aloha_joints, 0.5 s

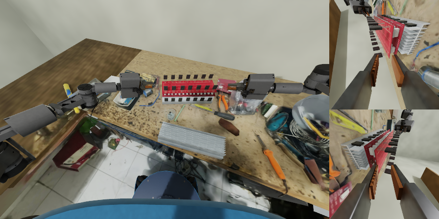R joints 4 47 -37 -12 -74 -15, 617 -329 137, 32 91 -27, -1 29 96, 18. L joints 2 62 -56 14 -36 12, 631 89 134, 37 -89 -27, -2 29 -96, 20. Base. Head 0 56. Camera 187 -2 554, 56 2 -83, 2 -100 -1
[0.030, 1.091, -0.979, 0.236, -0.628, 0.210, 0.29, 0.072, 0.814, -0.649, -0.203, -1.297, -0.269, 0.27, 0.000, 0.000, 0.000, 0.001, 0.980]

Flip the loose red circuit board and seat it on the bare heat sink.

[0.053, 1.191, -0.879, 0.226, -0.628, 0.250, 0.30, 0.041, 0.852, -0.634, -0.191, -1.271, -0.293, 0.26, 0.000, 0.000, -0.001, 0.000, 0.979]
